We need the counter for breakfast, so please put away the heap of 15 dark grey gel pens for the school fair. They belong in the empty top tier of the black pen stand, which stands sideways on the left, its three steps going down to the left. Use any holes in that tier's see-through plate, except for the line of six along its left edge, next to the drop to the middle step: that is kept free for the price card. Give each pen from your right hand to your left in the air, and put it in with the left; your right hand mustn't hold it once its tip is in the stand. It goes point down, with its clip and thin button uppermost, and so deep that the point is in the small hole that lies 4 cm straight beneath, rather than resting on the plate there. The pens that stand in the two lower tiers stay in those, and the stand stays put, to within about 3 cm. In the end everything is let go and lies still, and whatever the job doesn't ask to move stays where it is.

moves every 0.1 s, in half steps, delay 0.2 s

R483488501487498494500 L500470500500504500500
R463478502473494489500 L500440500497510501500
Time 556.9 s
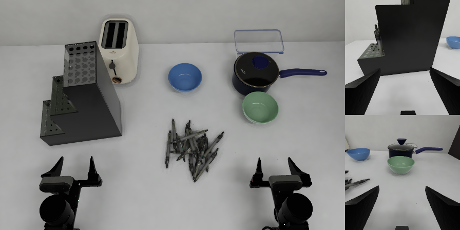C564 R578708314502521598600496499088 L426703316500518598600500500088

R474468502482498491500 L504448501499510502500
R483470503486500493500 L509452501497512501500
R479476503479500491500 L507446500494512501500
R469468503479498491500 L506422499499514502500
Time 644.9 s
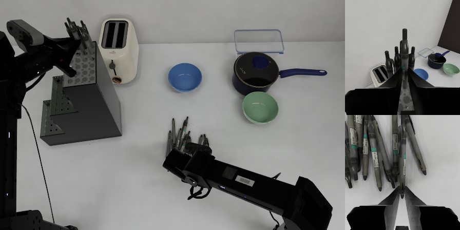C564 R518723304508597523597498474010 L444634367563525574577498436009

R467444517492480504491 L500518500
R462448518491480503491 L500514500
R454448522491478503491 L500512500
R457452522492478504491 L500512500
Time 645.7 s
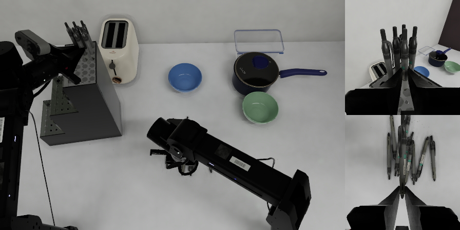C564 R502703314499599515600501498010 L444640367562524574577498436009

R478476507496488502491
R478478507496488502491
R478478507497490505491
R482480505498492503491
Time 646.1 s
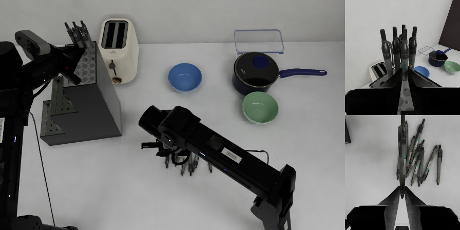C564 R498699317497599513600502504010 L444640367562524574577499436009

R485484504498494503491
R486486503498494503491
R486486503498494503491
R486484503498494503491
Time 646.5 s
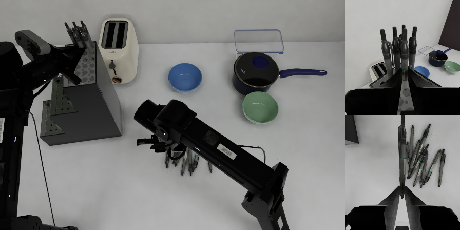C564 R495697319495599512600504509010 L444640367562524574577499436009

R488486504498494503491
R493490500
R497494498
R495494497
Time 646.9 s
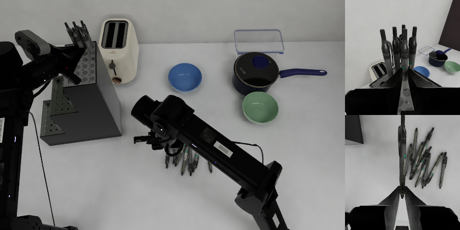C564 R493695320494599511599504511010 L444640367562524574577499436009

R495494497
R495494497
R495494497
R497496498
R497498498
hold
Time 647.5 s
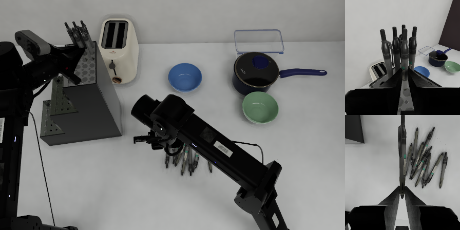C564 R493695320494599510599505512009 L444640367562524574577499436009

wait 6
R502486501504492505491 L500500500500500500514
R502474501508486510491 L500500500500500500509
R503466502511482512491 L500500500500500500506
R504468505511482512491
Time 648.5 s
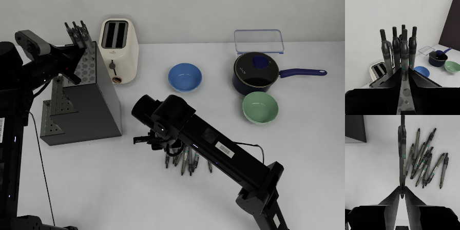C564 R493692319490599512598508516009 L444640367562524574577499436018

R507472504512482511491 L491496492
R508472503514482512491 L483492482
R508470503515480513491 L481480463500500500508
R508470506515480513491 L479470452500502500508
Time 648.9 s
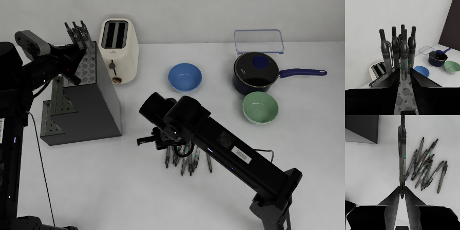C564 R494686319481596518595514528009 L443639366562525575577499436018

R510470507514482512491 L497472440498504499505
R511472505514482512491 L515478435
R512472503515482513491 L526484433
R512470503517482511491 L529490435
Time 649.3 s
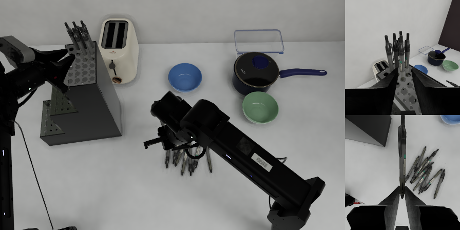C564 R496681319472593523590518539009 L440634357561525575578499437025

R514470504517482511491 L534494439494500491500
R515472503517482511491 L536496442487498484500
R515472503518482512491 L541500446483496479500
R514472504518482512491 L545504448481496478500
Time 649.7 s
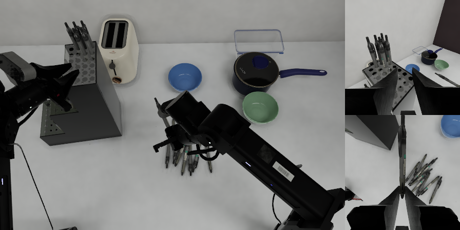C564 R500675319462588529583519552009 L446631343563524574577495436025

R514470504519482511491 L548506453480496477500
R512470503519484511491 L549506456481496478500
R512470503519484511491 L551508460480496479500
R511470505519484511491 L553506464481494478500
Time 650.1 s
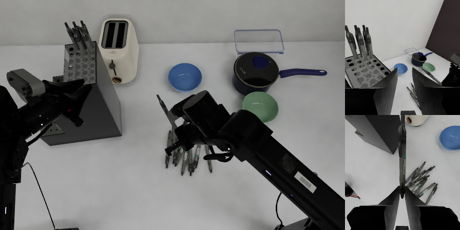C564 R504670319453581535576518562009 L456633333565524572576478439025

R510468507519484511491 L554510466481494478500
R508466506521484512491 L554510469483494479500
R504466508521484512491 L556510475483494479500
R501464510522484510491 L556510477484492477500
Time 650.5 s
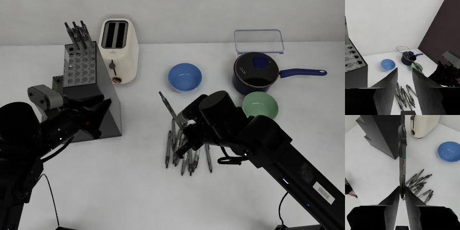C564 R507664320445574539569514571009 L468636325568525569573461443025

R490468515522484510491 L556514485484492477500
R482470517522484510491 L557514490484492477500
R485480512514490507491 L534506496491494484500
R491490506507496504491 L529506503493494486500
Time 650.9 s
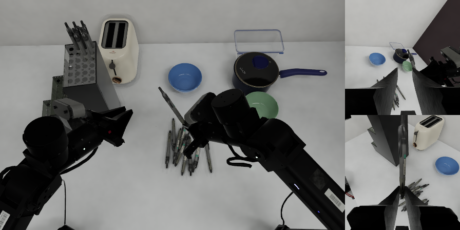C564 R506659322438565543562508578009 L480640321569525568568447450025

R496496502 L534508503491496484500
R496496502 L537512503490496486500
R496496502 L521504504495496489500
R497496501 L516500506497496491500
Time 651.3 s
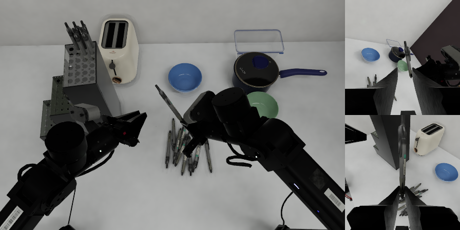C564 R505658322436564544561506579009 L486643321570525568565439455025

R497496501 L517500507497498491500
L518504505496498492500
L516504506496498492500
L514500504497498493500
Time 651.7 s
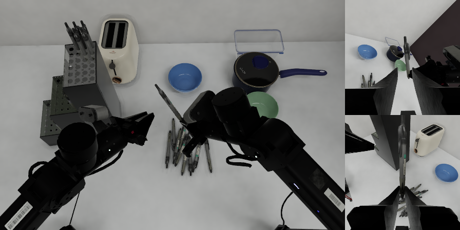C564 R505657323436563544560506579009 L490645322570524568563435458025

L514500504498498492500
L512500503498498492500
L511500505497498493500
L505496503
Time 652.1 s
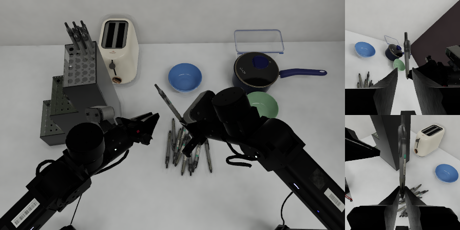C564 R505657323436563544560506580009 L492646322570524567562432460025

L502494501
L500492500
L500492500
L502492501
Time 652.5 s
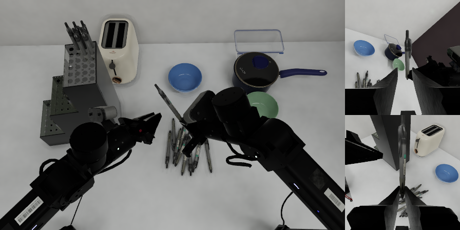C564 R505657323436563544560506580009 L493647323570524567561431461025

L502492501
L500492500
L500494500
hold
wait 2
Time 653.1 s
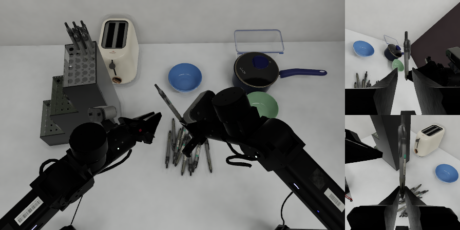C564 R505657323436563544560506580009 L493646323570523568561431461025

hold
L523506516498502499500
L544512532496502499500
L543516533
L531512526
L518502517
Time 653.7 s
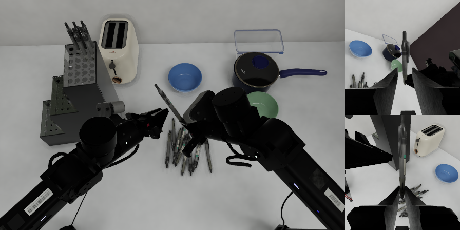C564 R505657323436563544560506580009 L499649327571525566560430462025

L511498509
L504500505500500500475
L501502503500500500475
L502502501500500500487
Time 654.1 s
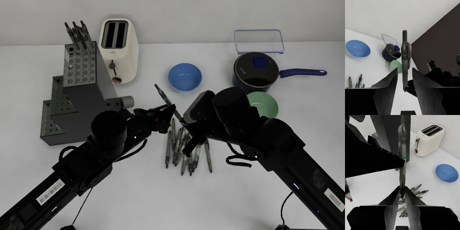C564 R505657323436563544560506580009 L501649329571524567560430462013

L502500501500502500491
L500502500500502500491
L502502501500502500491
R502500501500500500514
R500502500500500500513
R500502500500498500510
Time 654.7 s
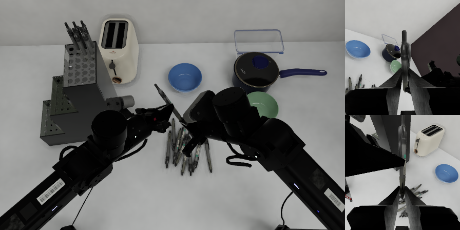C564 R505657323436563544560506580010 L501649330571524567560430462010

hold
hold
hold
R513488492 L487494508
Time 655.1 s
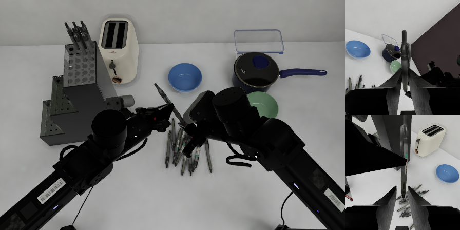C564 R505657322435563543560507580021 L501649330571524567560430462010

R524478485 L476486518
R532492481492504497500 L468464522507500507491
R533512483486508493500 L465446520513502513491
R532528485478510490500 L466440518515504517491
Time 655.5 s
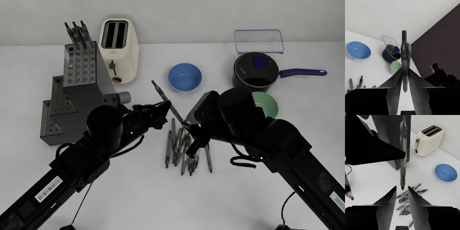C564 R508655321435563544560507580021 L497646333570524568561431461010

R529534488478512490500 L462448520515504520491
R524538492479512491500 L458456527515504520491
R523542494481512489500 L456462530513504521491
R515532496486510493500 L473476518508504513491
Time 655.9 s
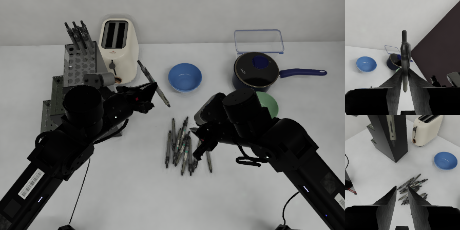C564 R513660319441571539565512575021 L491634337569522569566441454010

R517536497487512491500 L471478519510504514491
R521544497482514491500 L463470526510506517491
R522544496481514489500 L459466528512504515491
R524552497478516486500 L458472523512504515491
